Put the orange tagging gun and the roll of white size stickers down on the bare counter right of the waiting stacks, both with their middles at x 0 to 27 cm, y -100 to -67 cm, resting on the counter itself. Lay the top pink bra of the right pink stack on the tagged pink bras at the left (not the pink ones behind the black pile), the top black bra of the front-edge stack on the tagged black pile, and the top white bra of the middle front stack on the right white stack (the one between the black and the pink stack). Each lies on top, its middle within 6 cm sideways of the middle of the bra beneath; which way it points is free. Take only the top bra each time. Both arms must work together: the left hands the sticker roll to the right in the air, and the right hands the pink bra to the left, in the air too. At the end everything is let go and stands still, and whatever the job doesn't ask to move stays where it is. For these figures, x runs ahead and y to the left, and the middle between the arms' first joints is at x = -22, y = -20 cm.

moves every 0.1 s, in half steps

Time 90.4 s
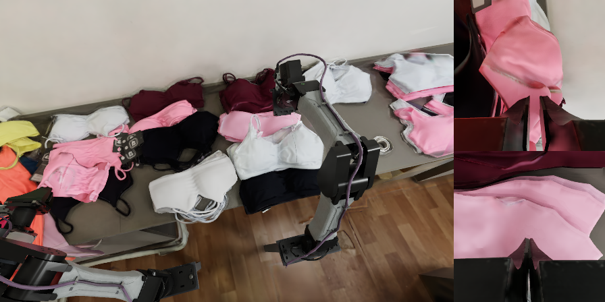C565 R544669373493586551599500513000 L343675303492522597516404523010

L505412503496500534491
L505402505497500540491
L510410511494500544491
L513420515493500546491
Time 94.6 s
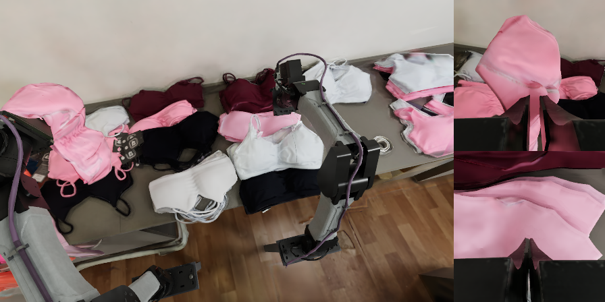C565 R544669373493586551599501513000 L384605323474516595594481529009

L517512506510480511491
L524506502511476513491
L525490498518472519491
L519478496522468522491
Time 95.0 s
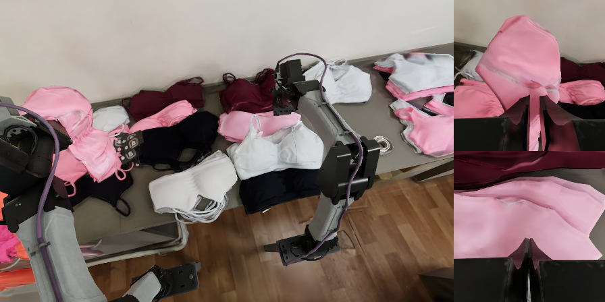C565 R544669373493586551599501513000 L388610325467514594593485535009

L515480495523464522491
L513482497523462522491
L512486493523460524491
L511482490525458526491
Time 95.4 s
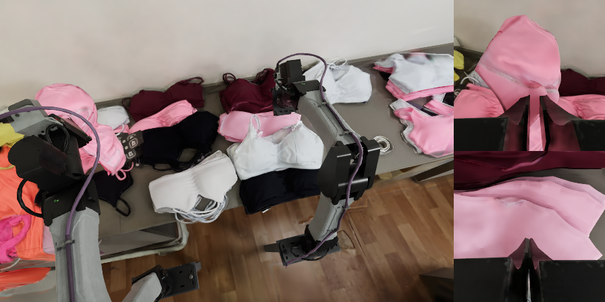C565 R544669373493586551599501513000 L393612329453502588588491547009

L508480485525458526491
L506476483526458527491
L501476480527458525491
L498484481525458523491
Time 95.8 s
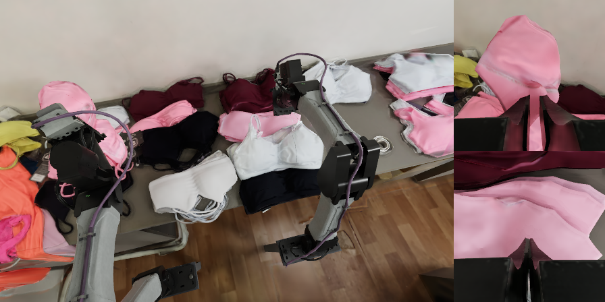C565 R544669373493586551599501513000 L397611329441487579580495559009

L478504478521462515491
L463524475518466510491
L442538466512474501491
L433540463510484494491
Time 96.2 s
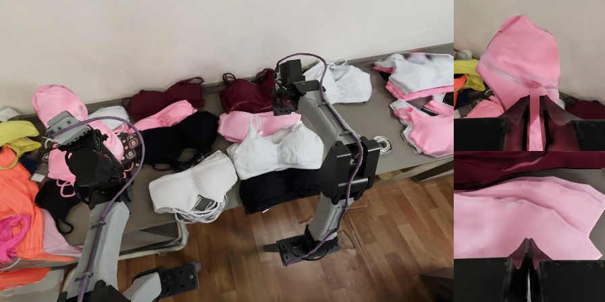C565 R544669373493586551599501513000 L393614328432478570572494569009

L444526468508490494491
L448532475509498488491
L452546484507506481491
L468548494504510482491
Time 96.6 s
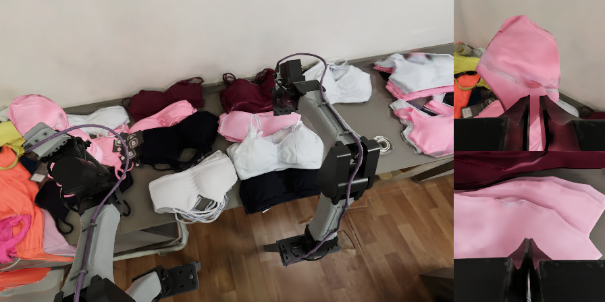C565 R544669373493586551599501513000 L381616322426477563566488574009

L459554490503508478491
L459562492504510474491
L469558499501512478491
L459566492501510471491
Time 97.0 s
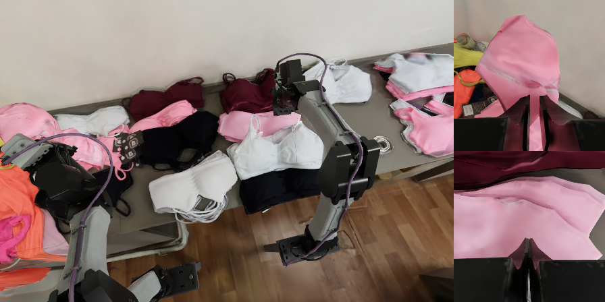C565 R544669373493586551599501513000 L371619318423480561564478574009

L456572494502512467491
L466566496499510471491
L461570493502508467491
L460568495504510466491
